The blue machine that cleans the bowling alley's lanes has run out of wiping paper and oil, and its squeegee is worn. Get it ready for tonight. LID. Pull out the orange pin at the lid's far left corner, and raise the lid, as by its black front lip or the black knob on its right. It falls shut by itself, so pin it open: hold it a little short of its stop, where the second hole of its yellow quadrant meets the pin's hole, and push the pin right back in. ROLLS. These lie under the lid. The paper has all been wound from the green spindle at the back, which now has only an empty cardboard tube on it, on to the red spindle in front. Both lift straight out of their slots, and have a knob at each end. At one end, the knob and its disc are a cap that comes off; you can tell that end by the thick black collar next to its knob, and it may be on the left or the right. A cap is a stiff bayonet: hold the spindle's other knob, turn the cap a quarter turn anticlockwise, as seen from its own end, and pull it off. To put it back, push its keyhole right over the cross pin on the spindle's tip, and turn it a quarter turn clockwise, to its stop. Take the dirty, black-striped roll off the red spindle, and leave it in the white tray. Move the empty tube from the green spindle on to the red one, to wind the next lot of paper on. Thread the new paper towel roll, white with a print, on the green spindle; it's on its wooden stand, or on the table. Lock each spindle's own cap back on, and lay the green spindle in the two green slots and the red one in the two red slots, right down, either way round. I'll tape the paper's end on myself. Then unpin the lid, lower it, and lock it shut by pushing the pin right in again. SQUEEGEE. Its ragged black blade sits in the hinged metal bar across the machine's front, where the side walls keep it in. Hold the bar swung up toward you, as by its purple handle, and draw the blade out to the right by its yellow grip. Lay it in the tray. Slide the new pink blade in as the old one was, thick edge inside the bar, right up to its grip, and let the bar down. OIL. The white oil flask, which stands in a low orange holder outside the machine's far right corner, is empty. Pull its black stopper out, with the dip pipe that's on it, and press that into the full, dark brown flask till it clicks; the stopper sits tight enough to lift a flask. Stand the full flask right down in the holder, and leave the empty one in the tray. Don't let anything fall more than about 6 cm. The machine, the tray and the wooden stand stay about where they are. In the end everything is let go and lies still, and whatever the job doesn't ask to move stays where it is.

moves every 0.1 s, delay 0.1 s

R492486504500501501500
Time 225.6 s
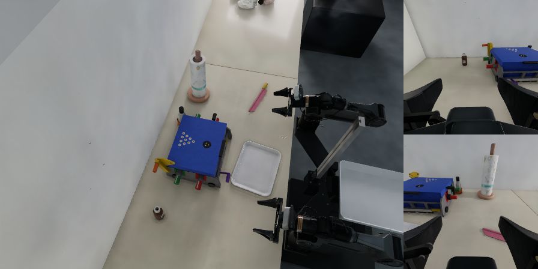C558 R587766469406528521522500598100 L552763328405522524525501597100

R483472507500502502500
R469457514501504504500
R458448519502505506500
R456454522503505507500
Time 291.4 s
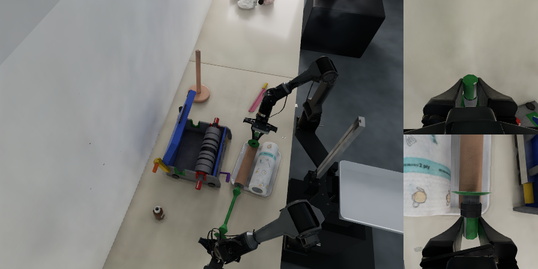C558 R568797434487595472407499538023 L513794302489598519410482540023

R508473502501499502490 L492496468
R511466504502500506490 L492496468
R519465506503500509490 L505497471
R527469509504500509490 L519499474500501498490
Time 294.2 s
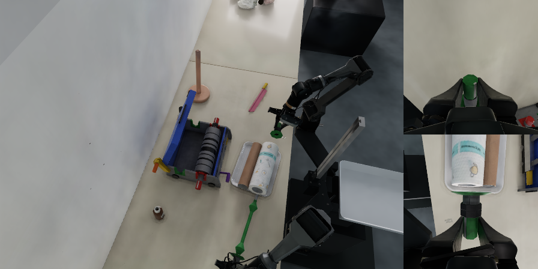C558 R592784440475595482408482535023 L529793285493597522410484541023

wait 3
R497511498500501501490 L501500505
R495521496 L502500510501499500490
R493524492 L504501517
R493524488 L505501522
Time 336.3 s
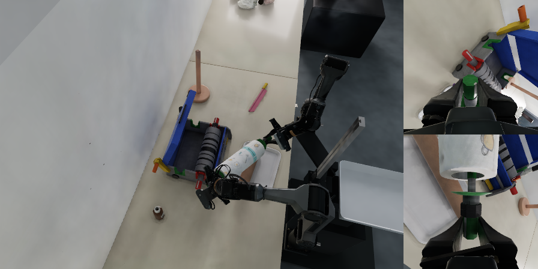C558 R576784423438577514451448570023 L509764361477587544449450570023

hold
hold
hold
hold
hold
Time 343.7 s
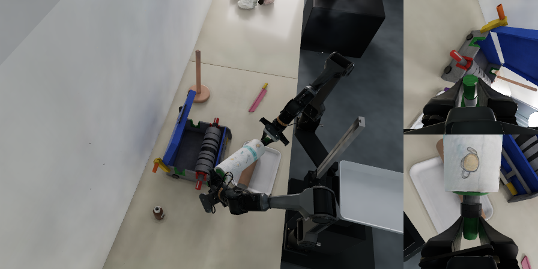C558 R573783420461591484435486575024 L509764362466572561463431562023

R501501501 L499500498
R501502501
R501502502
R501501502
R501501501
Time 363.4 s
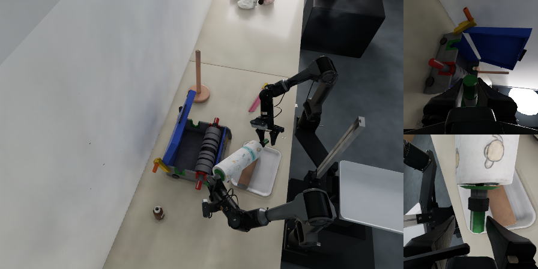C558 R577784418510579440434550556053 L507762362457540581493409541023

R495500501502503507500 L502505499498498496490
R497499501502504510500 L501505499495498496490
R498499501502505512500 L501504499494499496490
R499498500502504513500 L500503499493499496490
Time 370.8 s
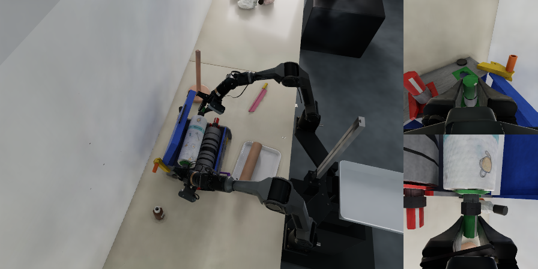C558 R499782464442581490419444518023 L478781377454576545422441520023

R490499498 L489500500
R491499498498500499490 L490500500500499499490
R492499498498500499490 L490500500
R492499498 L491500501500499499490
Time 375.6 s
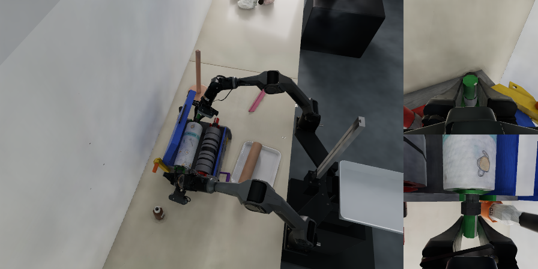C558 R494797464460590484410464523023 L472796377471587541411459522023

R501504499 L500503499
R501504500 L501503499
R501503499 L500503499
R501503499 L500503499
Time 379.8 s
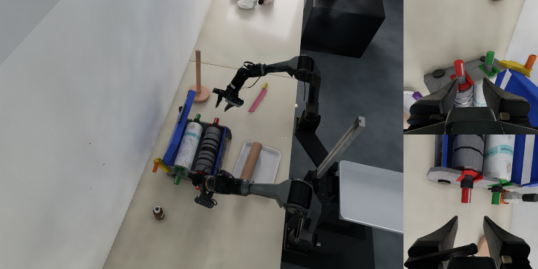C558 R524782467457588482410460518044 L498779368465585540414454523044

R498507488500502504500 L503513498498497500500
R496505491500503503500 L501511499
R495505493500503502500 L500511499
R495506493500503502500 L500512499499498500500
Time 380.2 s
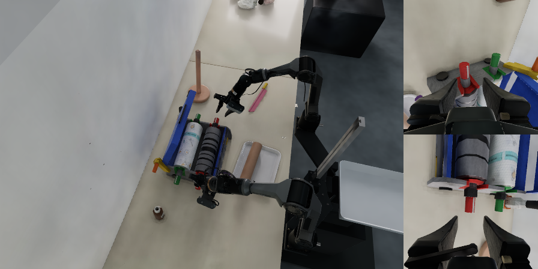C558 R524785463454587484412457518044 L499782368464585538414454523044

R495507493 L500513499
R496508494500502502500 L500513500499498499500
R496509494 L500513499
R496510494 L501513499498498499500
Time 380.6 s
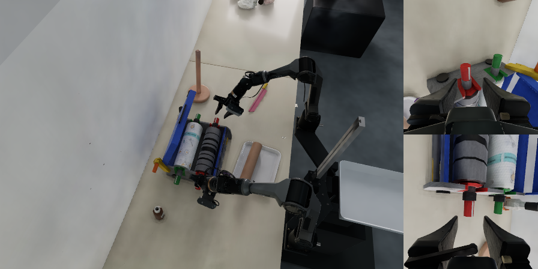C558 R523786461451586485413454519044 L499784368464586537414454523044

R496508496 L501512499
R498507497 L500510499
R499506499 L500508498
R499506499 L500507498
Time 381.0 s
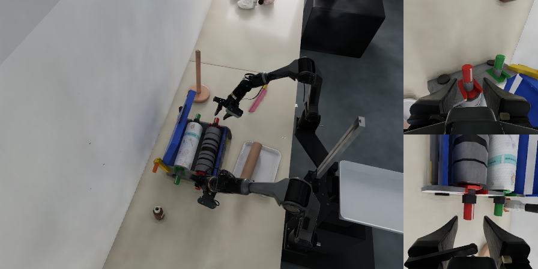C558 R523787460450586485414453519044 L500786368464586536414454524044

R499506499 L500507499
R499506499 L499506499
R499504499 L500505499
R499502499 L500504499
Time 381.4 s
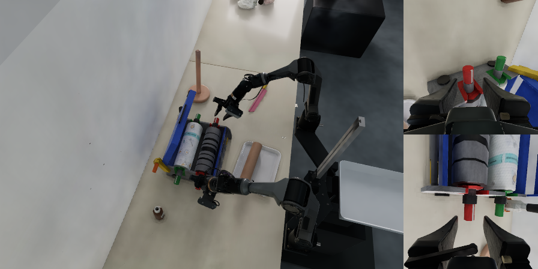C558 R523789459451586485414454520044 L499787368464586535414455522044

R500501500
hold
hold
hold
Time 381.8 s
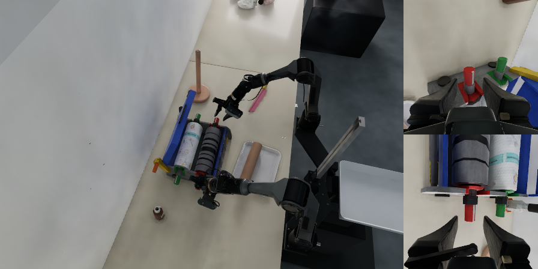C558 R522789459451586485414454521044 L499787368464586535413455522044

R497507499 L498506502
R494513498501500500500 L497512504
R493516497 L497515506
R495510497 L498510505
R496507498 L498508505
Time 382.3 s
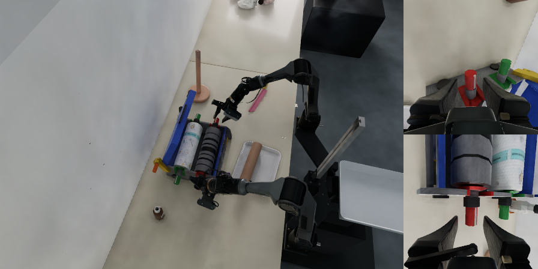C558 R521793459451586486414455522044 L499791369464587534413455522044

R496506498 L497506505
R495507498 L497507505
R496506498 L497505504
R496505498 L497504505
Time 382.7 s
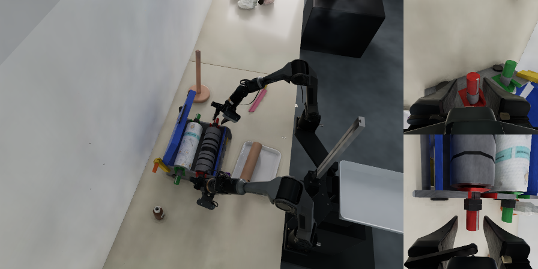C558 R520796458452586486413455522044 L498795370465587534413456522044

R495505499 L496504505
R496504499 L496503505
R496503499 L497502504
R496500499 L497499503
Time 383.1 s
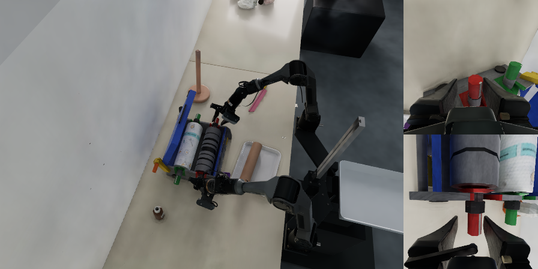C558 R520798458452586486413455522044 L498797370465587534413456522044

R497499499 L497497503
R497497499501499502460 L497497503502500501460
R497497500501499502460 L497497503502500501460
R499498499501498501471 L500499502501500499471
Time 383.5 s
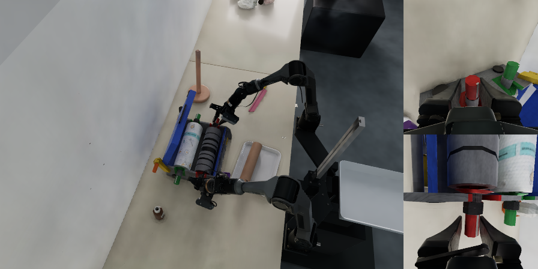C558 R518798458450586487414453522026 L497796371463586535414454522027

R502500498500498499477 L503501501500500498478
R502500498500499499477 L503500501500500498478
R502500499500499500477 L503500501500500498478
L502500501
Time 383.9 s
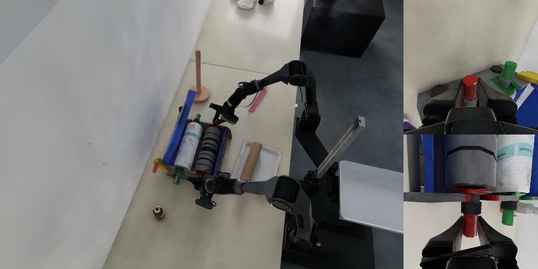C558 R518798458449585487415453521023 L496796371462586535414454522023

L502500501
L502500501
L502500501
hold
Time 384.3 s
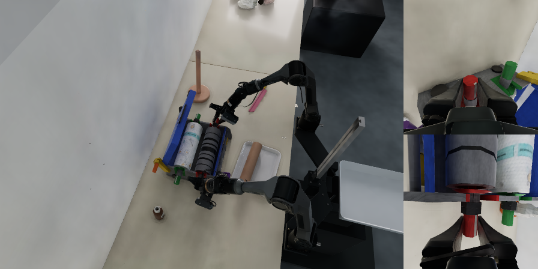C558 R518798458449585487415452521023 L496796371463586535414454522023

hold
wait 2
R499499500499500499490 L499500500
R497499500 L496499500
R497487501 L496488500
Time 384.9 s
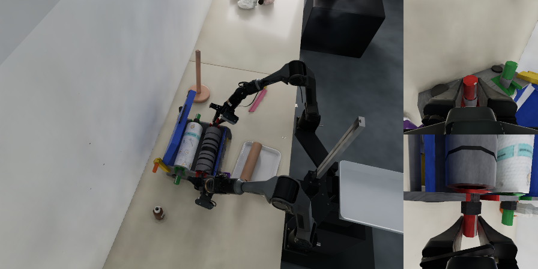C558 R518798458449585487415452521023 L496796371464587535413455522023

R497476501 L496476500
R497467501 L496467499
R497459501 L496459499
R504454498 L503454498501501504490
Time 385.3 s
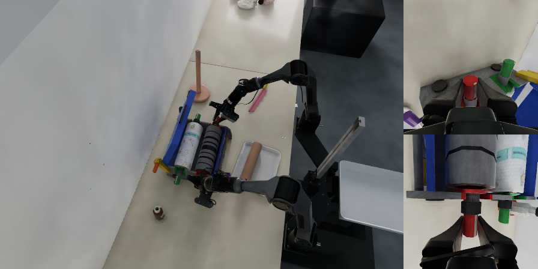C558 R518793458451586486413455521023 L497792371467588534412458522023

R510452495 L509451497501501505490
R519453493501501504490 L519451495501501506490
R526455491502501505490 L527453493501500507490
R532466488501502506490 L529463491501502508490
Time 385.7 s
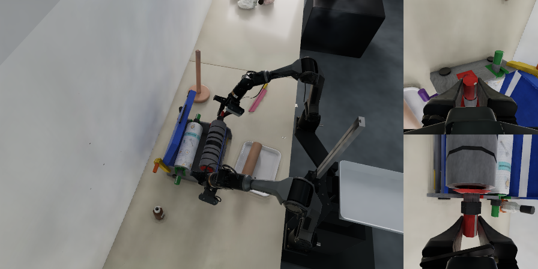C558 R526778456452587486413455520023 L505777369468588535412459523023

R535476486500504506490 L527472491501503508490
R530483487500504506490 L521479492501504508490
R526488484499507507490 L509481492500507508490
R525491481498510508490 L500480491499509509490
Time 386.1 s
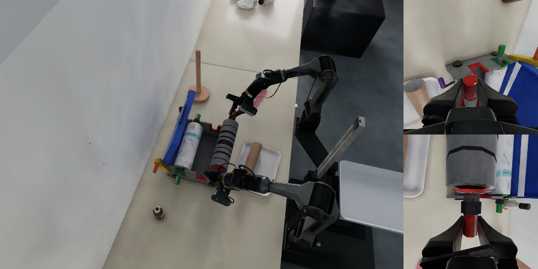C558 R539774452450586487414454523023 L514772366467588535413458526023

R524493478497511508490 L494480491499511510490
R523494476496513509490 L491482492500512509490
R521495474496514509490 L489483493500512509490
R520496473495514510490 L487482494499513509490
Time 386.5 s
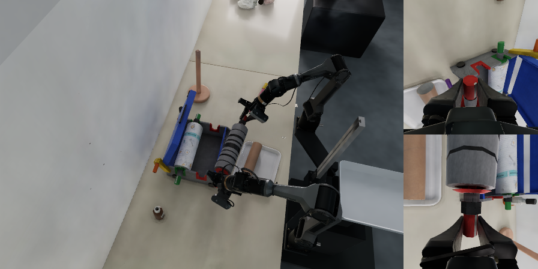C558 R552776444447585493419453535023 L516770362470588537420456540023

R519496472495515510490 L485480496499514510490
R519498471494516509490 L484480496499514510490
R519499470494516509490 L484483496499514509490
R519500469494516508490 L485484498498514508490
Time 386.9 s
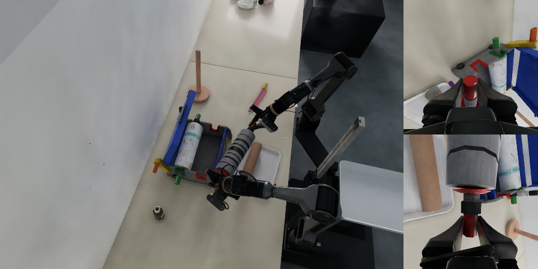C558 R562778436442581500429449548023 L513767361471587539430453554023

R518500469494516507490 L486485499498514508490
R516500471494514507490 L487486499499513507490
R510500477495511506490 L489488498499510506490
R507500479495509505490 L490490499499508506490
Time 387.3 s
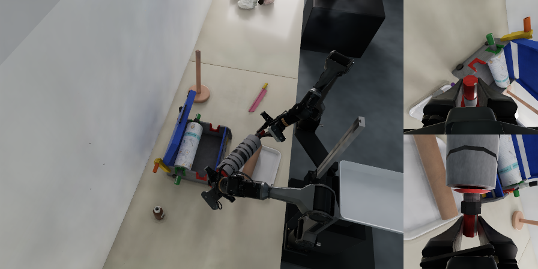C558 R569779427438578506440447560023 L511764360474588541440452564023

R505499481496507504490 L491490499499507506490
R504499482496507504490 L492491500500506506490
R502498483497506504490 L492491499500505505490
R499496485497505504490 L491491499500504505490
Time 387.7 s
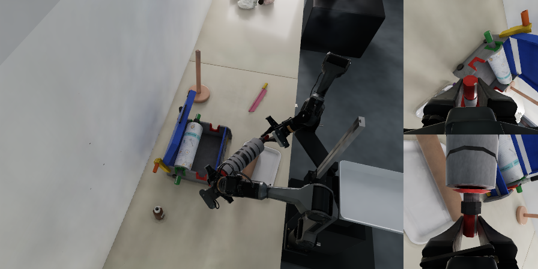C558 R573781424437577508445448565023 L511763360475588541445452568023

R497495488497504503490 L491491499500503505490
R495495490497502503490 L491492499501502505490
R494494491498501503490 L491493498501501504490
R493494492498501503531 L491494498501500504490
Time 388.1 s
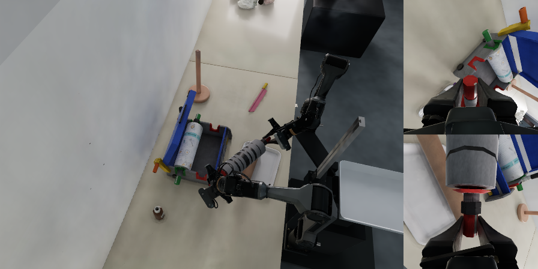C558 R574781422437577510447448567023 L511763360476588541447452570023

R493494493498501503531 L491493498501500504490
R493494494498501503525 L492494499501500504490
R493495493498500502506 L494495499501498503490
R495496494 L496496500502498501490
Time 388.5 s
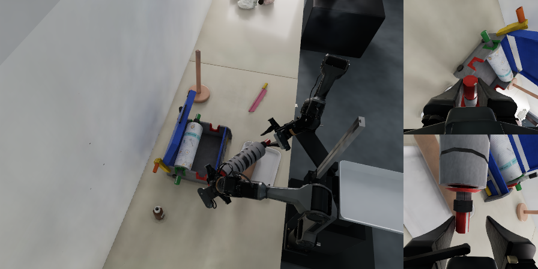C558 R573781421436576510449447568053 L510762360475588541450452572023

R497498496 L497497501
R499500497 L497497501
R499502497494498495500 L497498501504499504490
R498503497488497491500 L497498500506500508490
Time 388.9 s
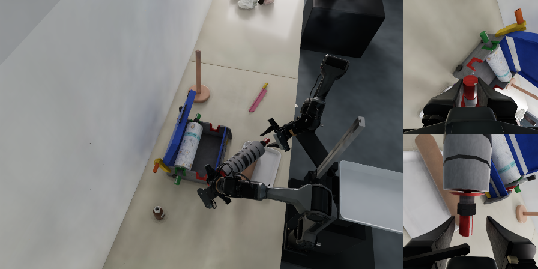C558 R572780421435576510449448569053 L509762360474587543450450571023

R499502496485495487500 L498498500508501510490
R502499494483494486500 L500499500509503510490
R502498494482494486500 L501499500509503510490
R502497494482494487500 L501499500509503510490
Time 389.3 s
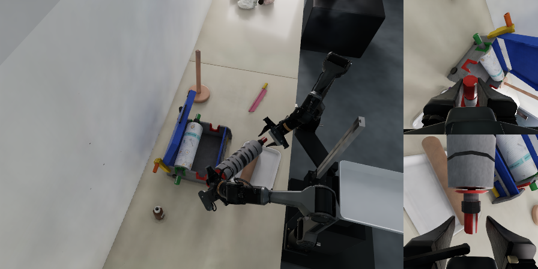C558 R572782421446584497441465573053 L508762360467580550455440566023

R502497494482494487500 L502498501509503509490
R503496494483494487500 L502498501509503509490
R502495493482494487500 L502499501509503509490
R501494493482494488500 L503499501510503509490
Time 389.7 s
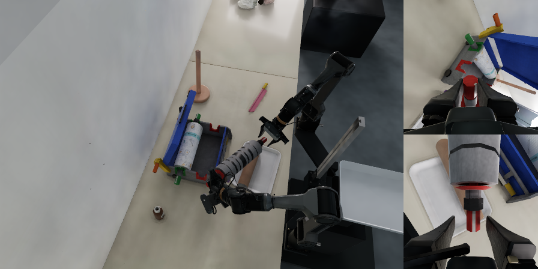C558 R573783421462591480434489574053 L508761360461571559464429561023

R502496494482494487500 L504499502510503509490
R504498494482494486500 L505499503510504508490
R504498494482494486500 L505499503510504508490
R504497493482494486500 L505498503511504508490
